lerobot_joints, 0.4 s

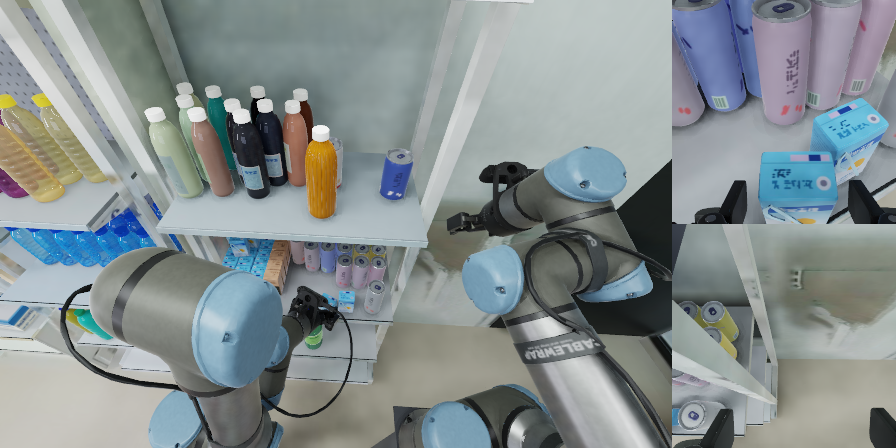R joints -72 -54 -112 -79 84 15, 371 -334 413, 47 1 -88, 2 -100 0, 88. L joints -106 -104 -163 45 82 8, 327 10 84, 68 -35 -65, -46 -89 0, 70. Camera -72 -26 892, 68 2 -73, 5 -100 2
{"right_j1.pos": -72.4, "right_j2.pos": -53.6, "right_j3.pos": -111.6, "right_j4.pos": -78.7, "right_j5.pos": 83.8, "right_j6.pos": 14.7, "right_grip.pos": 100, "left_j1.pos": -105.9, "left_j2.pos": -103.7, "left_j3.pos": -163.0, "left_j4.pos": 44.7, "left_j5.pos": 81.8, "left_j6.pos": 7.8, "left_grip.pos": 80}

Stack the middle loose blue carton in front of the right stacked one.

{"right_j1.pos": -72.4, "right_j2.pos": -53.6, "right_j3.pos": -111.6, "right_j4.pos": -78.7, "right_j5.pos": 83.8, "right_j6.pos": 14.7, "right_grip.pos": 100, "left_j1.pos": -106.3, "left_j2.pos": -109.4, "left_j3.pos": -162.8, "left_j4.pos": 51.2, "left_j5.pos": 82.2, "left_j6.pos": 7.4, "left_grip.pos": 34}
